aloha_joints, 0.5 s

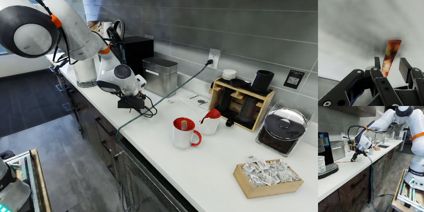R joints -22 32 40 -120 53 176 -93, 651 172 20, 41 44 -80, -73 68 0, 36. Camera 226 -571 527, 53 65 -54, 78 -63 1
[-0.393, 0.553, 0.689, -2.102, 0.924, 3.069, -1.618, 0.41]

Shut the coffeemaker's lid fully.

[-0.373, 0.501, 0.665, -2.114, 0.911, 3.034, -1.576, 0.40]
